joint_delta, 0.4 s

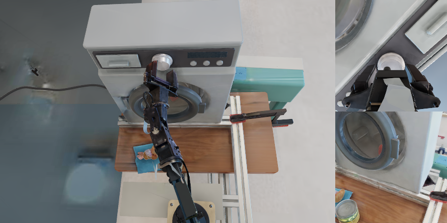R joints 23 -26 33 -109 22 -24, 332 74 427, 100 3 1, -3 69 72, 48. Camera -2 0 923, 41 10 -91, 5 -99 -9

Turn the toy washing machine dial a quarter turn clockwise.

R489523484480493521482
